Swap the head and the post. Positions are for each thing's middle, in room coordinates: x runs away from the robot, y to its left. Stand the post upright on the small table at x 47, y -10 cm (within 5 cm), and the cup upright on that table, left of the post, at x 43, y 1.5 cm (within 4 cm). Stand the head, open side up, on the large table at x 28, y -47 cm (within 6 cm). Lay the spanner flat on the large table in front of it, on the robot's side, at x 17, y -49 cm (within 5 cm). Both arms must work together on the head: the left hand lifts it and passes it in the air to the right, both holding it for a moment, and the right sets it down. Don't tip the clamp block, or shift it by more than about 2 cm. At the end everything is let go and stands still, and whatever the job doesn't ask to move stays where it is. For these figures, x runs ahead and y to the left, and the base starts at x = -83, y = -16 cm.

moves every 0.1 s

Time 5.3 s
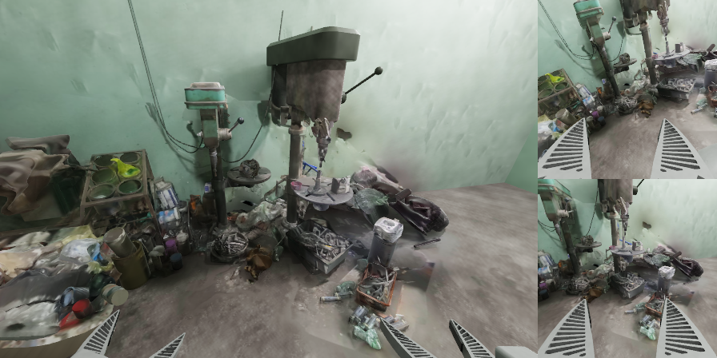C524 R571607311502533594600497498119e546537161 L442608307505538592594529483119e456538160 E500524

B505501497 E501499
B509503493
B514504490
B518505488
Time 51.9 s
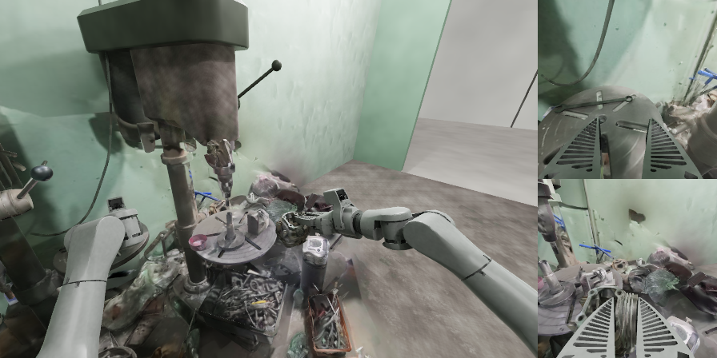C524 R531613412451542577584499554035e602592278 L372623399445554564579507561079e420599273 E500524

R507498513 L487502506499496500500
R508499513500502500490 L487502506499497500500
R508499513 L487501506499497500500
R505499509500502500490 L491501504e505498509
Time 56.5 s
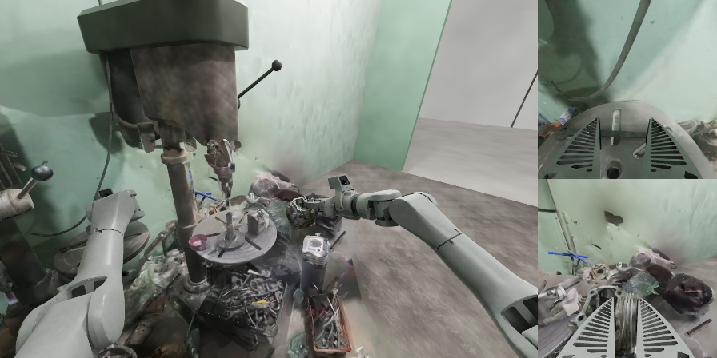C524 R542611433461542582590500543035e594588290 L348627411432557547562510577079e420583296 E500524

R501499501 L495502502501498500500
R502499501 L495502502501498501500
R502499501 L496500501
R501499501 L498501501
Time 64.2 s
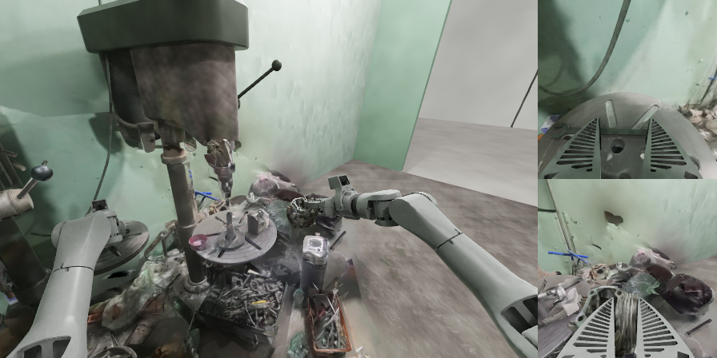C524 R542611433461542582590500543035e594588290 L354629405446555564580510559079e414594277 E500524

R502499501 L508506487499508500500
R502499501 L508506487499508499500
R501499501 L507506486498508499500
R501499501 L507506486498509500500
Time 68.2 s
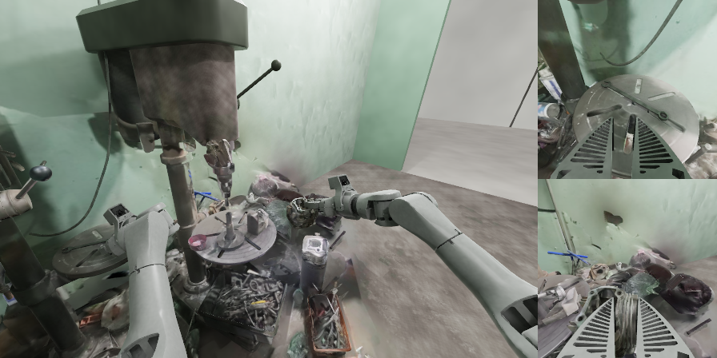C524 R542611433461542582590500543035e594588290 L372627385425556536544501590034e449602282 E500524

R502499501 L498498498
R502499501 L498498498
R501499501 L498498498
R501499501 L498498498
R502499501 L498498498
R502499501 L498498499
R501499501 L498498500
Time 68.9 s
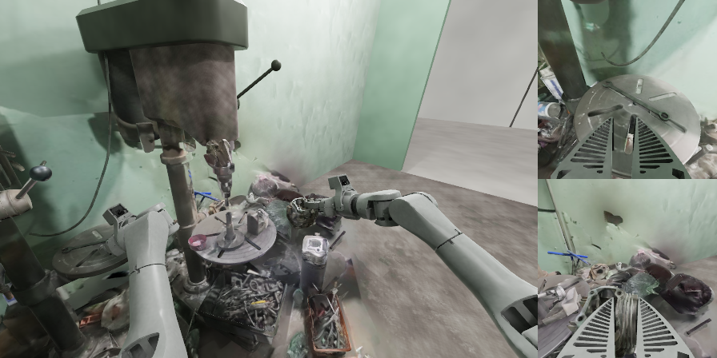C524 R542611433461542582590500543035e594588290 L372627385425556535543501590034e450601282 E500524

R501499501
R502499501
R502499501
R502499501
R501499501 L497500505500499500510
R501499501 L495500510500498500510
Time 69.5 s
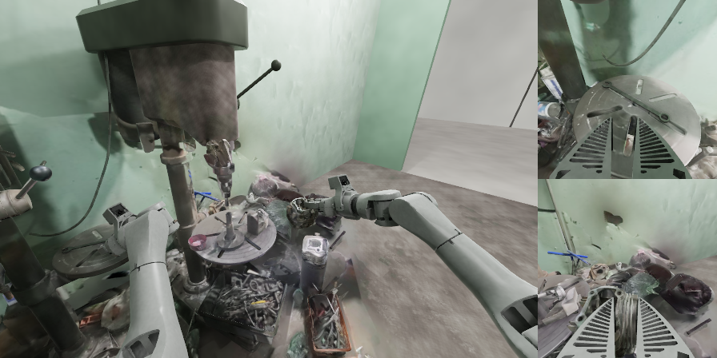C524 R542611433461542582590500543035e594588290 L371627386425556534542501591040e450601284 E500524

R501499501 L494499513500498500507
R502499501 L493499514500498501500e506488518
R501499501 L495499511e509490515
R501499501 L503500517501499499500
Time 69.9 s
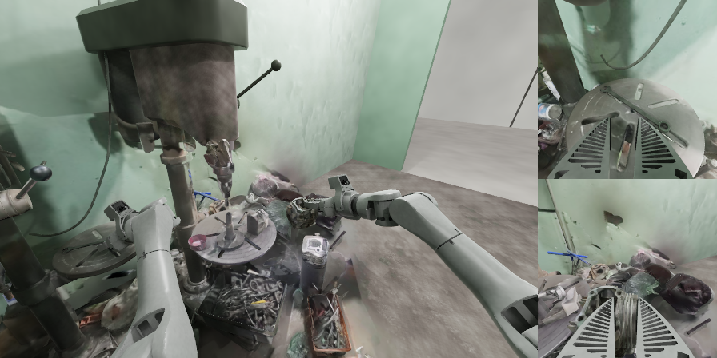C524 R542611433461542582590499543035e594588290 L369627390423555532539502592043e450597289 E500524

R501499501 L499500516
R501499501 L495499515500498499500
R501499501 L493498514500497500500
L495497512
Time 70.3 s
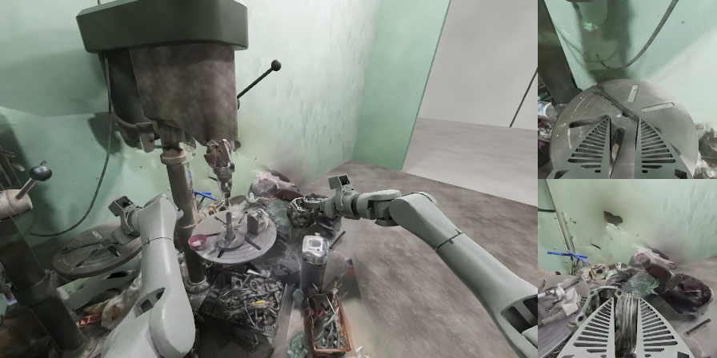C524 R542611433461542582590499543035e594588290 L367628395423556529537502593043e448593295 E500524

L496498510e503489512
L495500509500498500500e503489512
L502500515
L499499512
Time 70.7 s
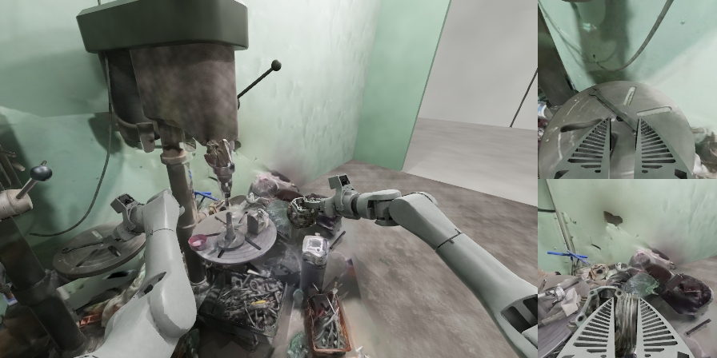C524 R543611433461542582590499543035e594588290 L366628400422556528535502594043e448588299 E500524

L495499507500498500500
L496500507
L497500507
L497501505e503493506
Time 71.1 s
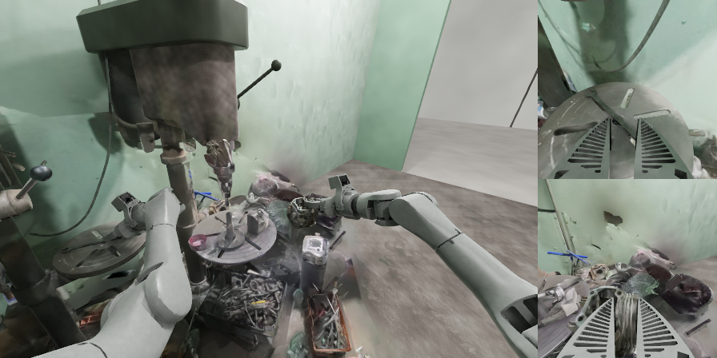C524 R543611433461542582590499543035e594588290 L365628402421556526533502594043e446586302 E500524

L497502504e504493506
L504502509501500499500
L502502508
L499502504
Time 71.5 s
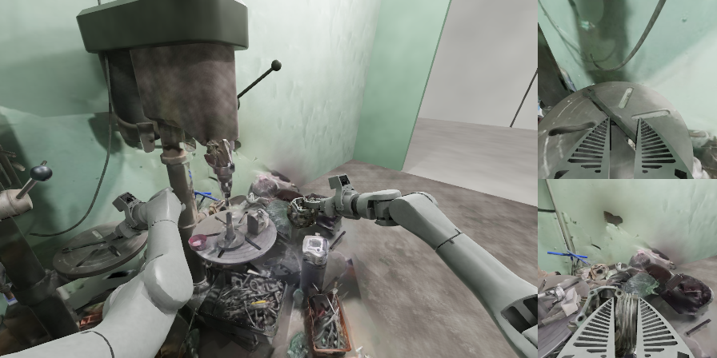C524 R543611433461542582590499543035e594588290 L364629404421556526532502595043e446583304 E500524

L498503501
L499505500
L500504500
L500504501
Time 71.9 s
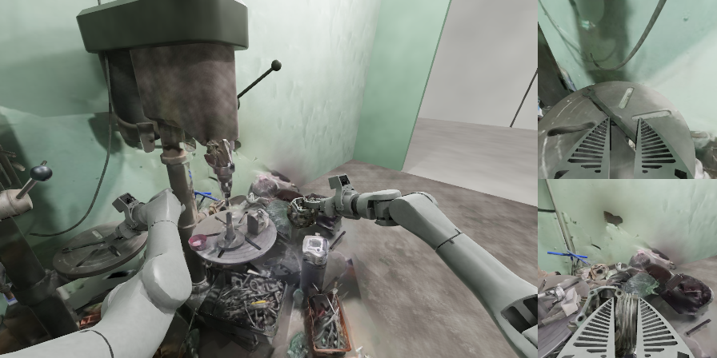C524 R543611433461542582590499543035e594588290 L363630404421556525532502595043e446583304 E500524

L500505501
L500505501e505500501
L501504501e506499501
L505503504
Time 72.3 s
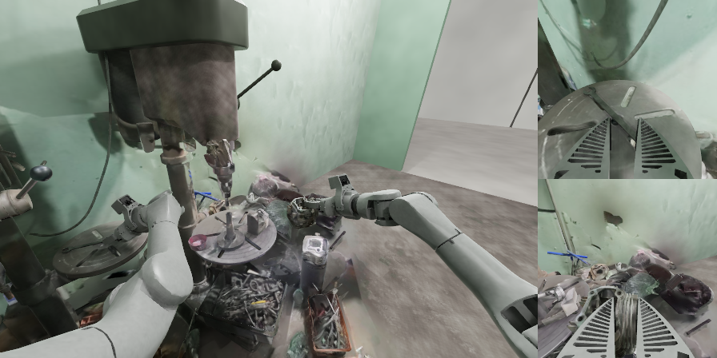C524 R543611433461542582590499543035e594588290 L363632403421556525531502595043e447583304 E500524

L504504503
L503504503
L503504502
L502504502
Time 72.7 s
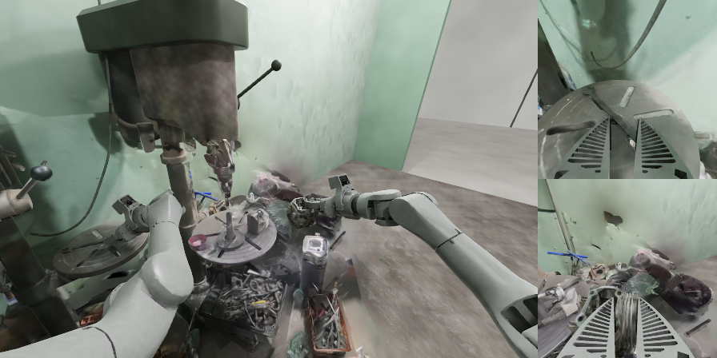C524 R543611433461542582590499543035e594588290 L363632403421555525531502595043e447583304 E500524

L502504502
L502504502
L502504501
L502504501
L503504501
L503504501
L502504501
L502504501
L502504501
L502504501
L504503498
L505502495
L506501492
L507501490
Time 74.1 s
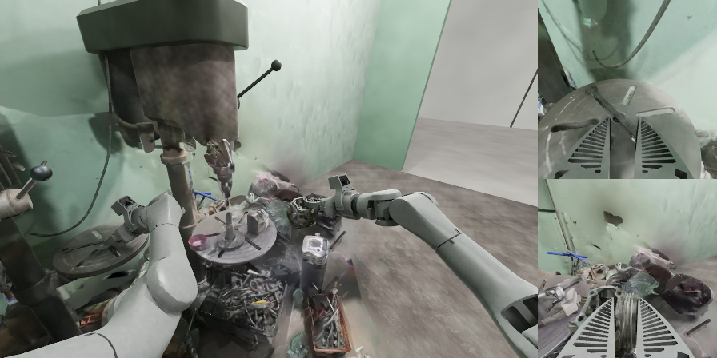C524 R543611433461542582590499543035e594588290 L364632401421556526531501595043e449585302 E500524

L507502489500502500500
L507503488
L507503487
L507503488
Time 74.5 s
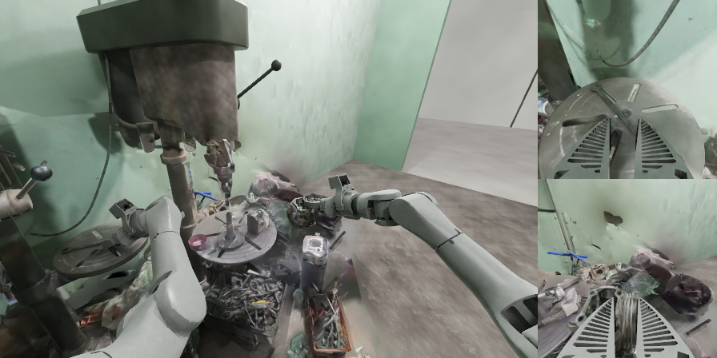C524 R543611433461542582590499543035e594588290 L366631397421556527533500595044e454589299 E500524

L506504492
L505504492498501500500
L505503491
L505504491
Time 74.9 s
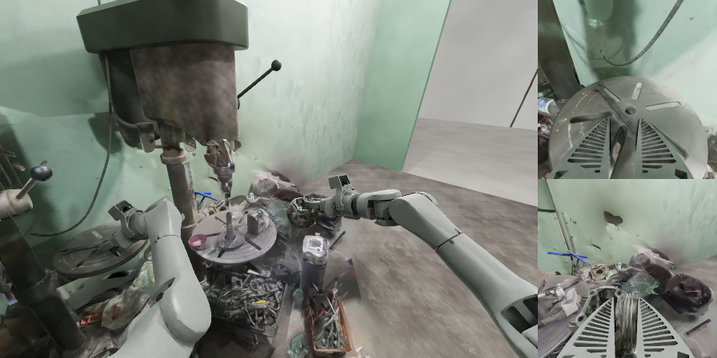C524 R543611433461542582590499543035e594588290 L367631394421556527533501594044e456591296 E500524

L504504491499502500500e500509489
L504504491e498510489
L501504489
L500504490
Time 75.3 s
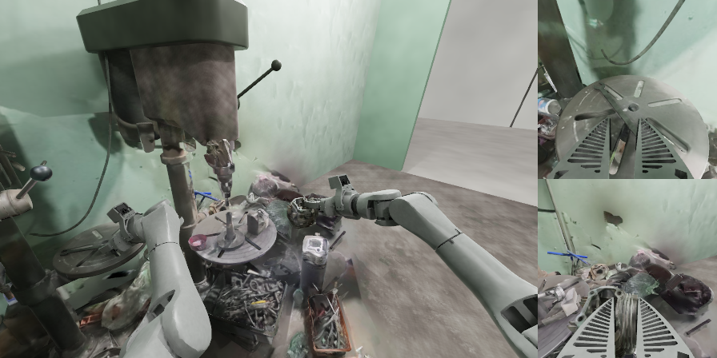C524 R543611433461542582590499543035e594588290 L367631392422555529535501594044e456594293 E500524

L502503492
L503504493
L503504493
L503503493
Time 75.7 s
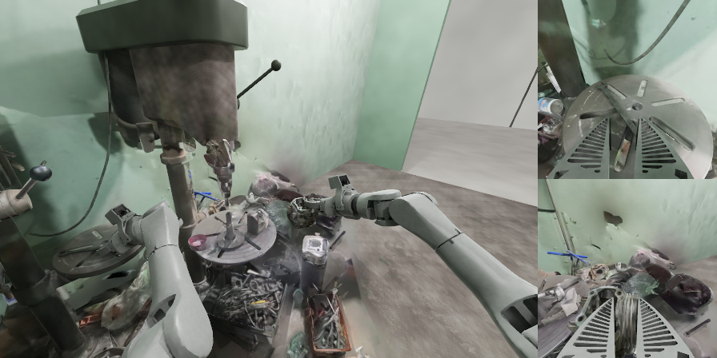C524 R543611433461542582590499543035e594588290 L367631390422555528534501594044e457595292 E500524

L504504493e497507492
L503504495e496506493
L500503493
L500503492499501500500
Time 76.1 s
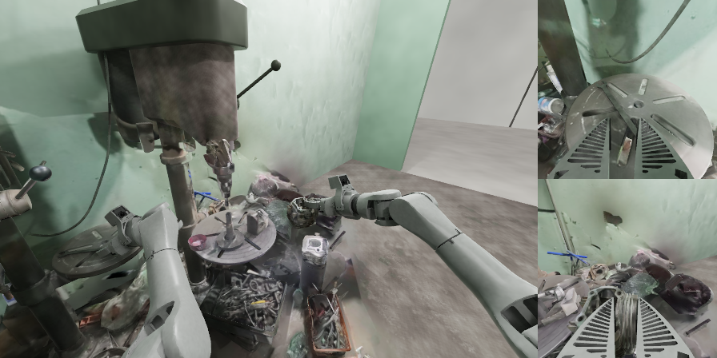C524 R543611433461542582590499543035e594588290 L368631388422556529535501594044e456596290 E500524

L502502493
L503503494
L504503495
L504503496
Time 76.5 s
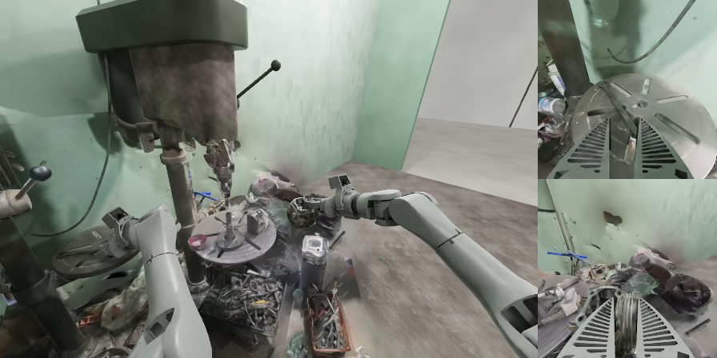C524 R543611434461542582590499543035e594588290 L368631386422555529535501594044e457597288 E500524

L503503498
L503503499
L503503499
L503503499
L503503499
L502502500
L502502500
L502502500
L502502500
L502502500
L502502500
L502502500
L502502500
L502502500
L502502500
L502502495
L503502489
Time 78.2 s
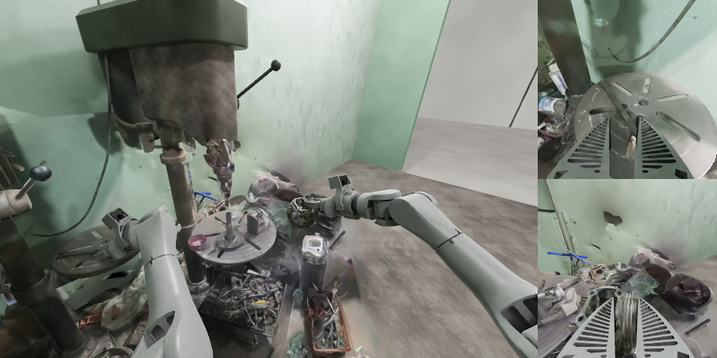C524 R543611434461542582590499543035e594588290 L369631384422556529536501593044e458598287 E500524

L503502486499501500500
L502502485
L501502485499501500500
L500503485e497510484
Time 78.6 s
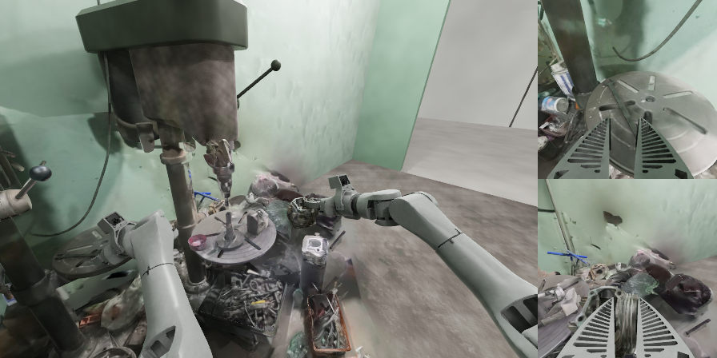C524 R543611434461542582590499543035e594588290 L370631380423556530537501593045e459601282 E500524

L500502484500501500500e495510484
L497501482
L496502482499500501500
L498502485
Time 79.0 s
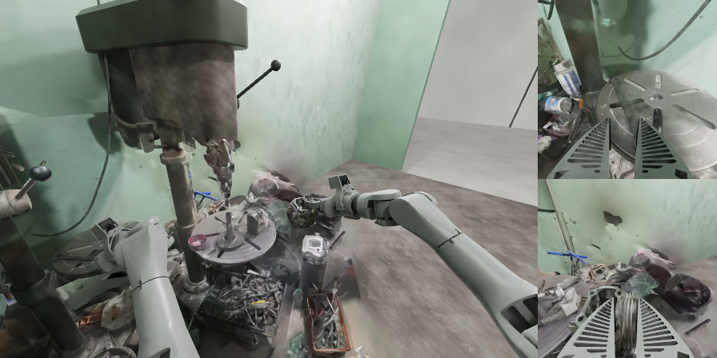C524 R543611434461542582590499543035e594588290 L369632374423555531538501593044e459604277 E500524

L499502486499501500500
L498501485
L498501486
L498501486500501500500e494507486
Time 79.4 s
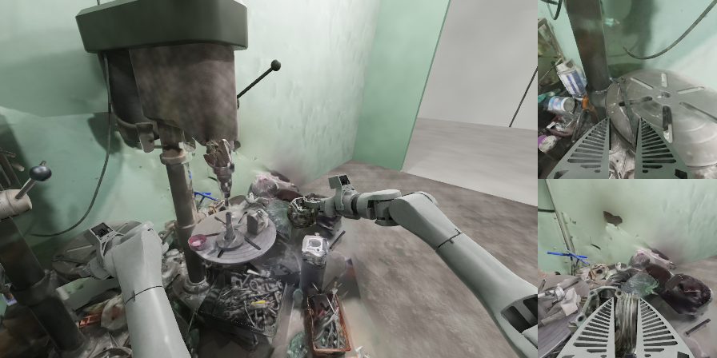C524 R543611434461542582590499543035e594588290 L369632369423556532539501592045e459606273 E500524

L498501489e493506487
L496501489
L496495492
L498490495
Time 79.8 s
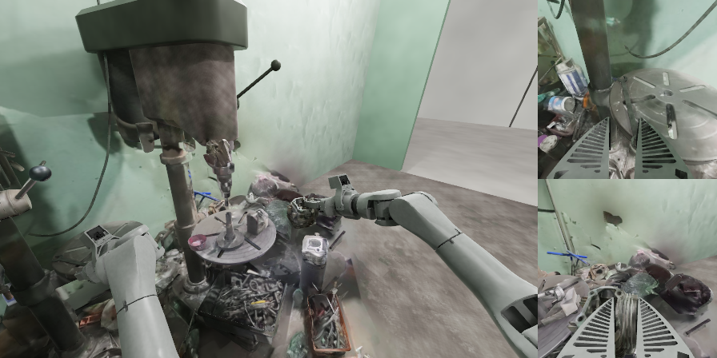C524 R543611434461542582590499543035e594588290 L369631366424556533540501592045e458607270 E500524

L496487499
L494484503
L491487505501499501483
L489491505501499501483
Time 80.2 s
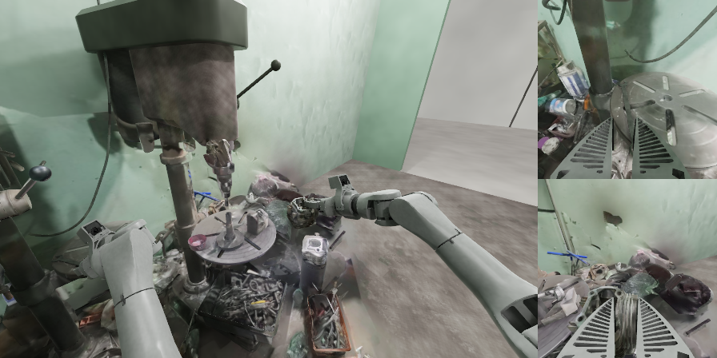C524 R543611434461542582590499543035e594588290 L367628367424556532540502592030e457606272 E500524

L490494506500499501494
L491494506
L492494506
L493495504
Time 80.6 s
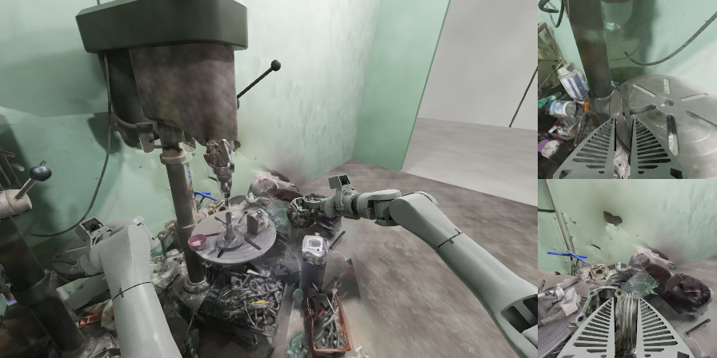C524 R543611434461542582590499543035e594588290 L365628368423556532540502592026e455605274 E500524

L494495504
L494496505
L494496505
L494496505
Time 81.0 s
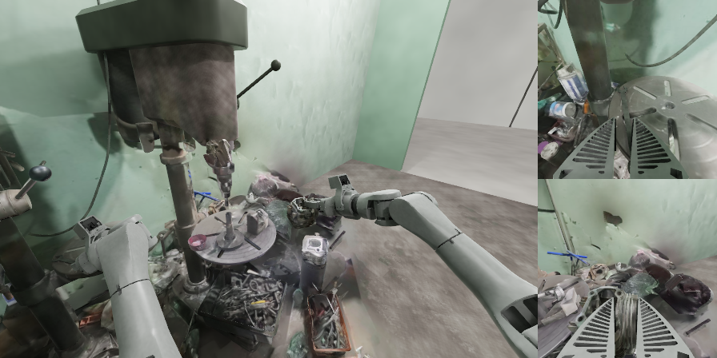C524 R543611434461542582590499543035e594588290 L363627369423556531539503592026e453605276 E500524

L494496505
L495496506
L495496506501499500500
L494496505
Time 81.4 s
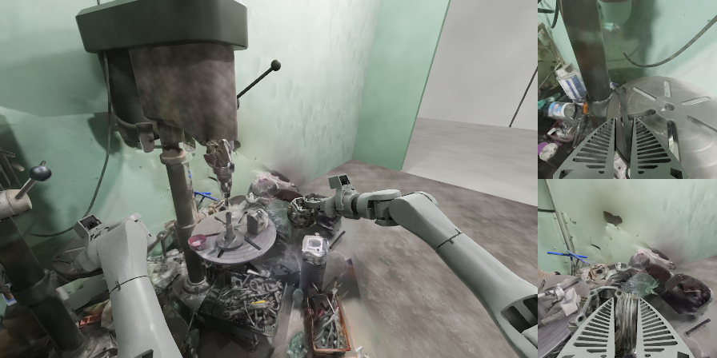C524 R543611434461542582590499543035e594588290 L362628370423556531539503592026e452604277 E500524

L493495505
L493495505
L494495505
L495495504
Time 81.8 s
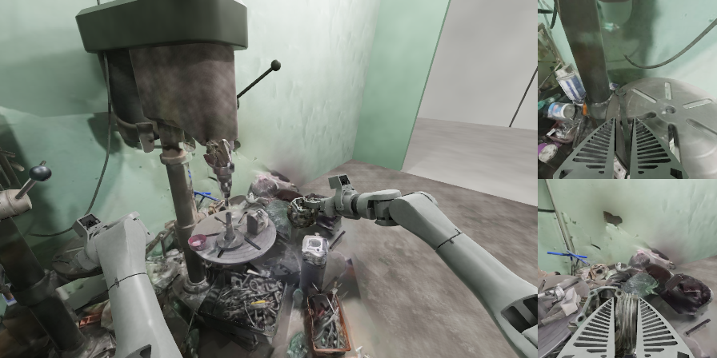C524 R543611434461542582590499543035e594588290 L360627371423556531539503592026e451604278 E500524

L496495503
L497495503
L498495503
L498495503
L498496502
L498496502
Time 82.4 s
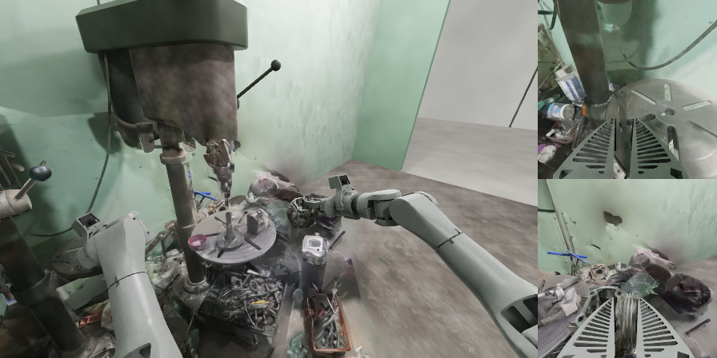C524 R543611434461542582590499543035e594588290 L360627372423556531539503592026e451604279 E500524

L498497501
L498497501
L498497501
L498497501
L498497501
L499498501
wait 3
L498501501501498500500
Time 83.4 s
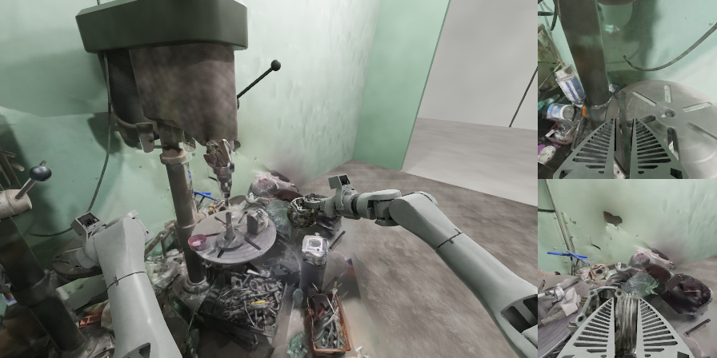C524 R543611434461542582590499543035e594588290 L359626372423556531538502592026e451603279 E500524

L496503502
L496505501500497500500
L496504500499497500500
L496502499
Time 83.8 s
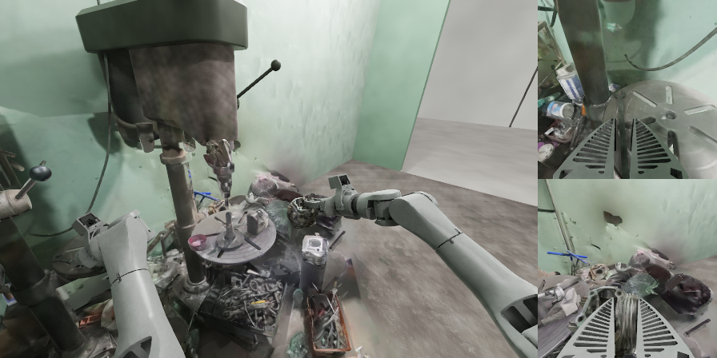C524 R543611434461542582590499543035e594588290 L358628374422556529536501593026e451603281 E500524

L496502499499498500500
L495503498
L495503499500497500500
L495503498500497501500e505497505
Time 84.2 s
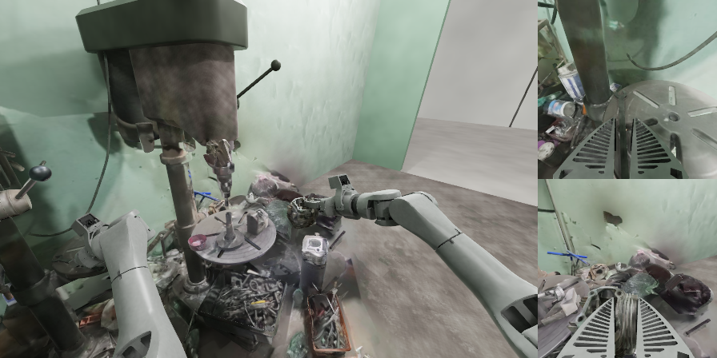C524 R543611434461542582590499543035e594588290 L356629374422556527533501594026e450602282 E500524

L497502499
L501504502
L500504501
L500504500500499500500
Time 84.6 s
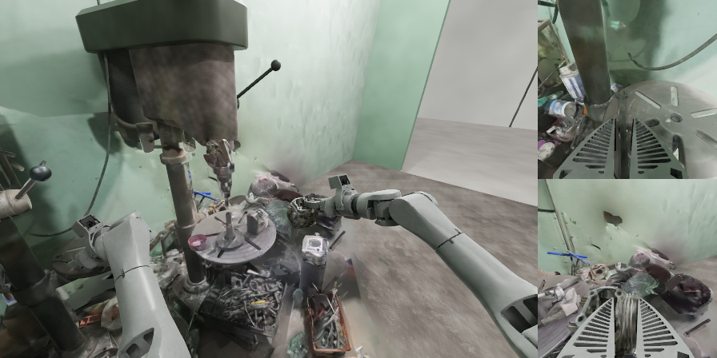C524 R543611434461542582590499543035e594588290 L356630374421556526532501595026e451601282 E500524

L500504499
L500504499
L500504498
L500504498
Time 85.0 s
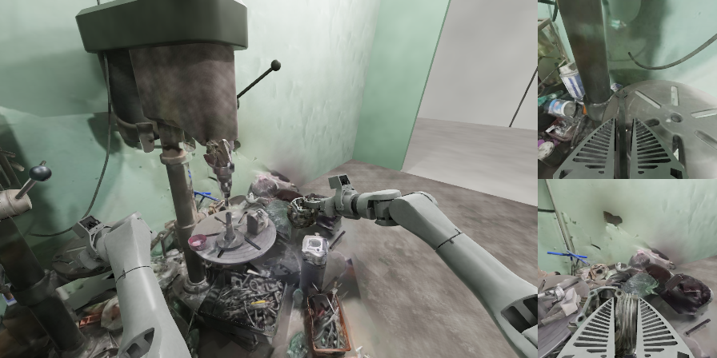C524 R543611434461542582590499543035e594588290 L356631374421555526532500595026e451601282 E500524

L500504498499500500495
L500503498499500500495
L500503498499500500495
L500503498499500500495
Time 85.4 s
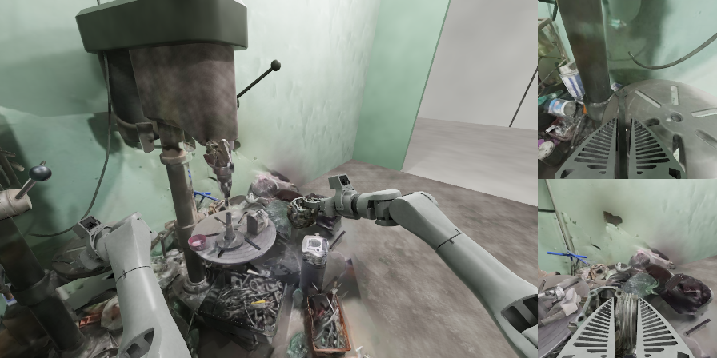C524 R543611434461542582590499543035e594588290 L356632374421556526532500595020e451601282 E500524

L500502498499500500495
L500502498499500500495
L500502498499500500495
L500502498499500500495
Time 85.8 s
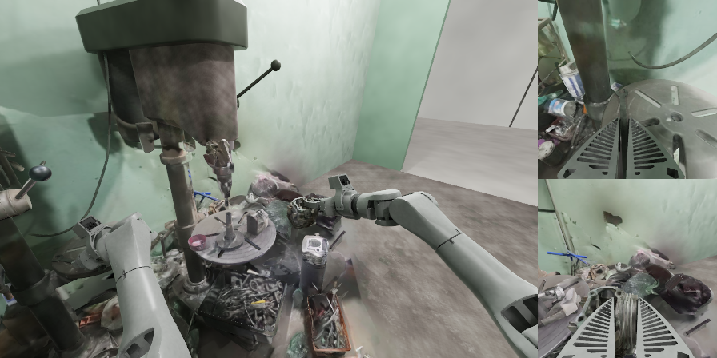C524 R543611434461542582590499543035e594588290 L356632374421556526532501595012e451601282 E500524

L500502498499500500495
L500502498499500500495
L500501498499500500495
L500501499499500500495
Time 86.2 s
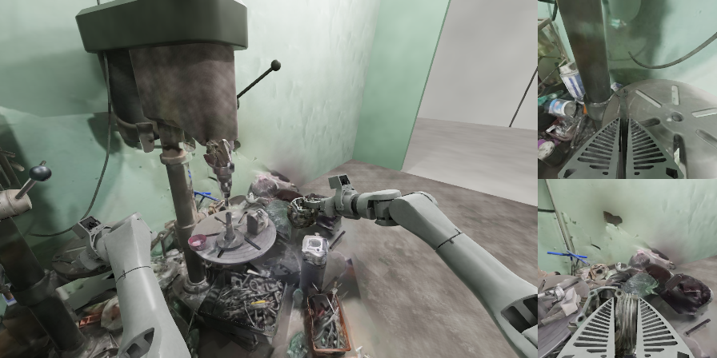C524 R543611434461542582590499543035e594588290 L356632374421556526532501595010e451601282 E500524

L500501499500500500508
hold
hold
hold
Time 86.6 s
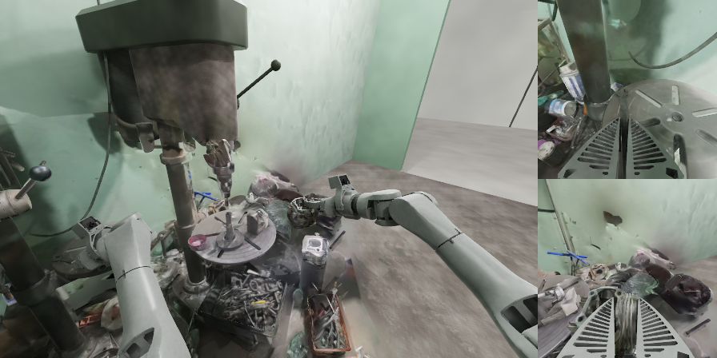C524 R543611434461542582590499543035e594588290 L356632374421556526532501595010e451601282 E500524

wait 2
L503496498500501500500
L505490498500503500500
L505491500
L508492502500507500500
